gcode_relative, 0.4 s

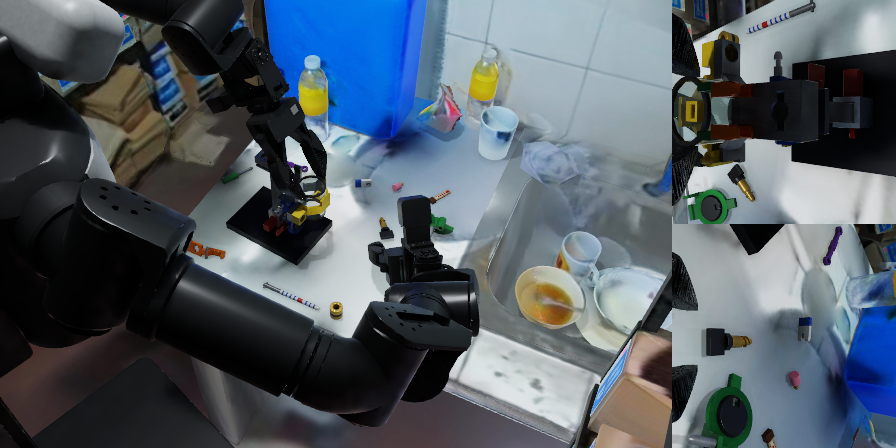R 524 -180 36, 45 68 -58, 83 -56 -1, 41. L 441 -58 158, 10 -49 -87, 98 19 0, 52. Camera -143 -708 1068, 46 46 -76, 71 -70 0

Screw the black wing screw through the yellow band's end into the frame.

T1 G91 G1 X24.8 Y24.8 Z-24.4 A-0.1 B0.0 C-0.1 S41.6
T2 G91 G1 X0.0 Y0.0 Z0.0 A0.0 B0.0 C0.0 S10.3
